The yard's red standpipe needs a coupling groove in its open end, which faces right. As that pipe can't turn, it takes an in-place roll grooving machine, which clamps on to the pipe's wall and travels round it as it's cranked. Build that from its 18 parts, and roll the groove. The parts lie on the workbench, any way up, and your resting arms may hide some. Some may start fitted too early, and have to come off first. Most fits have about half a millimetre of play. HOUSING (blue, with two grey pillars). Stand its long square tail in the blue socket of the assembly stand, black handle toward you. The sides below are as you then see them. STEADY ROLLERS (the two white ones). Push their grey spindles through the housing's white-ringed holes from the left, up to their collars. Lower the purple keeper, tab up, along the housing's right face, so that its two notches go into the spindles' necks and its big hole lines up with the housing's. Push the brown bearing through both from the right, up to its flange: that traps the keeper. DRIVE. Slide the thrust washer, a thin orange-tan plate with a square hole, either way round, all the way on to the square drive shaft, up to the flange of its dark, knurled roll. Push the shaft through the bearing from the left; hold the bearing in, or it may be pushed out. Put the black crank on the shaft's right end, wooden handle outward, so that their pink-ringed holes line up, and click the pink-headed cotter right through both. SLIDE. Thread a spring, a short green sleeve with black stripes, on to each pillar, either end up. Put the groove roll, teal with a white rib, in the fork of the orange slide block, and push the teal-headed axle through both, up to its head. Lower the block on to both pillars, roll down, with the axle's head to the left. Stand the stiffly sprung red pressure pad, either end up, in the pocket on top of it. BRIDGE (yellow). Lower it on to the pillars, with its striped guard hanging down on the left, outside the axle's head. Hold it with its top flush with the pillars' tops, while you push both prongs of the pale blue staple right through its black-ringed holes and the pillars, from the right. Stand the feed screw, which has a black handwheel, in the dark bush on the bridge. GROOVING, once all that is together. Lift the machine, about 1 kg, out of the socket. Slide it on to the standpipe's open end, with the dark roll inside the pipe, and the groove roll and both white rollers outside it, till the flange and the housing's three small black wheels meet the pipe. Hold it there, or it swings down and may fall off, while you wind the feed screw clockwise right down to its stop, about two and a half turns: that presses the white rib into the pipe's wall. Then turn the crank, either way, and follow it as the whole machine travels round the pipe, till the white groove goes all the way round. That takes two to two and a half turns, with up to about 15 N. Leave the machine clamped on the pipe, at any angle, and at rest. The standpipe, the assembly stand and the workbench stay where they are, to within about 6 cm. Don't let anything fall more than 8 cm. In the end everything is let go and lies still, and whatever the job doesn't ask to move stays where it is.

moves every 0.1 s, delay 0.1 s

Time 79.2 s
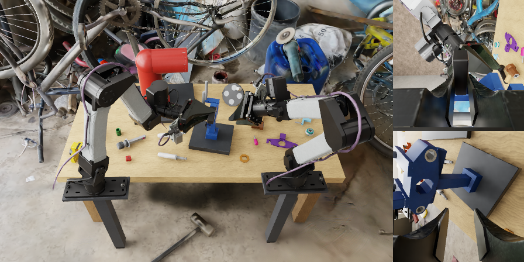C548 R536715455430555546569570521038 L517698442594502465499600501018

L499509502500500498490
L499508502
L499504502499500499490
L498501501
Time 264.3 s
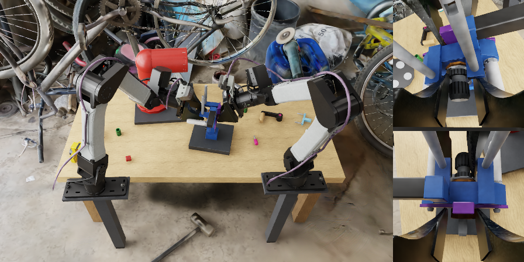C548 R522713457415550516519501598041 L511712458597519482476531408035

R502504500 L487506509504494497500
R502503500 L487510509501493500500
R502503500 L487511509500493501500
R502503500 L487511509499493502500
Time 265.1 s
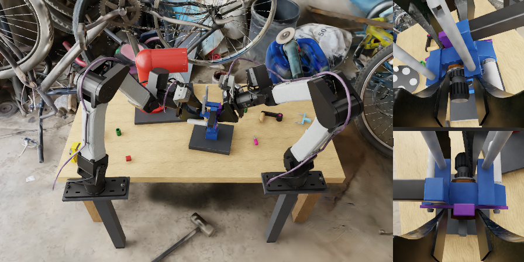C548 R522713457415550516519501598041 L510711457597515481477535409035

R501502501 L489511509499493502500
L491510509499494503500
L494508508499494503500
L496507506499495502500
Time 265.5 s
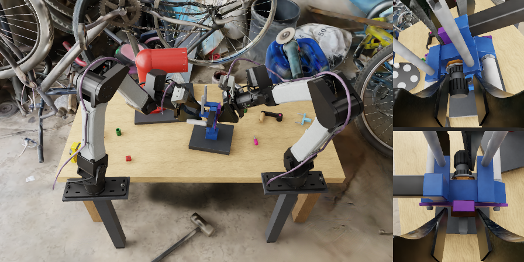C548 R523713457415551517519500598041 L508713459597516484480535408035

L498506504499497502500
L499503503
L500502502
hold
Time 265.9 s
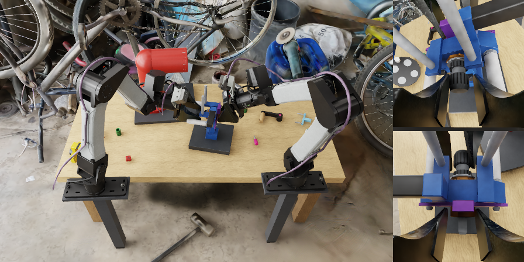C548 R523713457415551517520500598041 L508714459598517486481534408035

hold
hold
hold
hold
R500501499499500499460 L498500502
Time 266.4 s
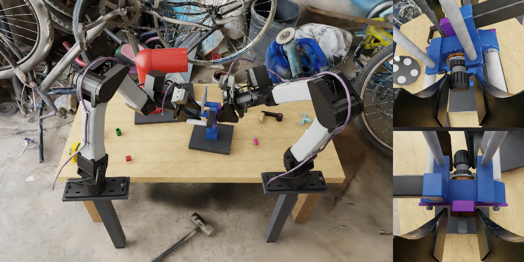C548 R523713457415551517520500598041 L508714459598517487481534408035

R500501500500500499460 L496500503
R500500499499500500467 L497499503500500500465
R500500499499500500467 L499498502501501500465
R500500500499500500467 L501498500500501500473
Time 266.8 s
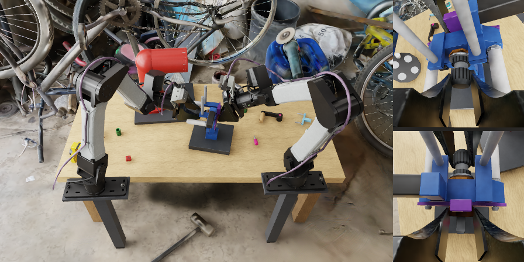C548 R523713457415551517520500598034 L507714460598517488482533407028

L501498500500501500472
L501497500500501500472
L501497500
L501498500
L500498500
L500498499
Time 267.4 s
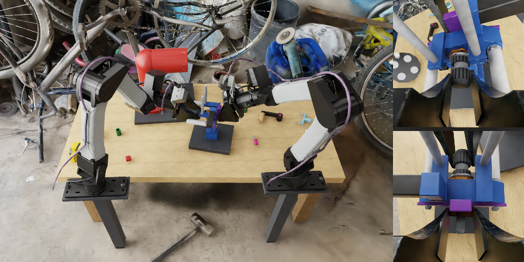C548 R523713457416551517520500598034 L507714460598518487482533407028

L500498499
L500498499
L500498499
L500498499
L500498499
L500498499
R497498500501500501490 L500500496496502501490
R495496501502499502490 L500502493492502502490
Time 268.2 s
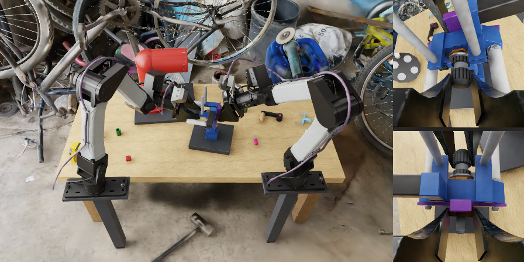C548 R523713457416551517520501598034 L507715460598518487482533407028

R494495501502499502490 L501502492489503503490
R493494502503499503490 L502502491487503504490
R492493502503498503490 L503502490484503505490
R492492502503498503490 L503501489484503505490
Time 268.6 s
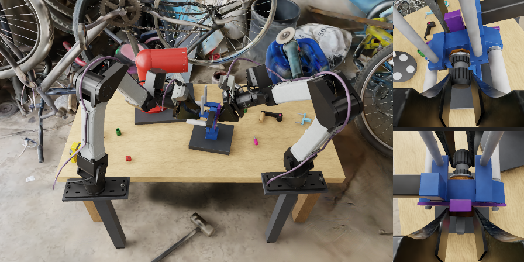C548 R523713457416551517520501598034 L507714461597520485480525405028

R492492502503498503490 L502501490481503505490
R492492502504498503490 L502502490479502505490
R492492501504498503490 L502501490477502505490
R492492501504498503490 L502501490475502505490
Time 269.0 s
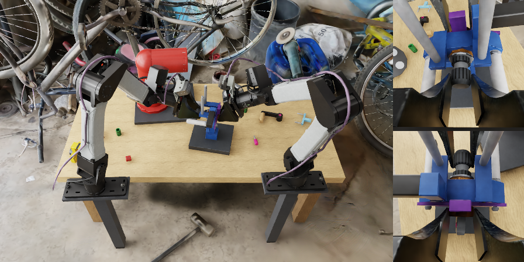C548 R523713457416551516520501598034 L507714460596522483480510403028

R492492502504498503490 L502501491474503504490
R492492502504498503490 L502501490473504504490
R493493502504498503490 L502501491473504504490
R493493502503498503490 L502500491473503504490
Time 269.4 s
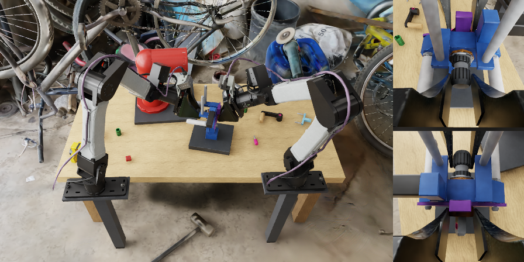C548 R523713457416551516520501598034 L507714460595522478480488403028

R493493502503498503490 L502499492476503503490
R493493502503498503490 L503499494479503502490
R493493502503498503490 L504498496485503501490
R494493502503499503490 L504497497490503499490
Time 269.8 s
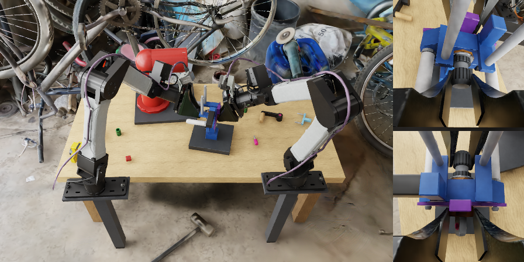C548 R523713457416551516520501598034 L507714460594521474482469407028

R494493502503499503490 L504497498494503499490
R494493502503499503490 L504498498496503498490
R494493502503498503490 L504497498497503498490
R494493502503498503490 L504497497498503498490
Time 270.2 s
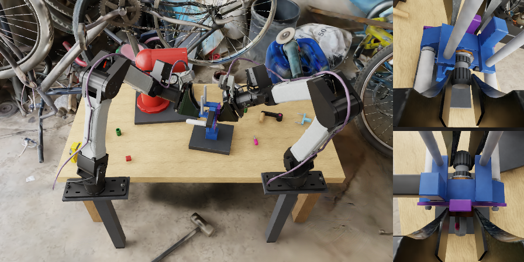C548 R523713457416551517520501598034 L507714460594521474482466408028

R494493502503498503490 L504497497498503498490
R494493502503499503490 L504497498498503498490
R494493502503498503490 L504498498499503498490
R494493502503498503490 L504497498500502498490
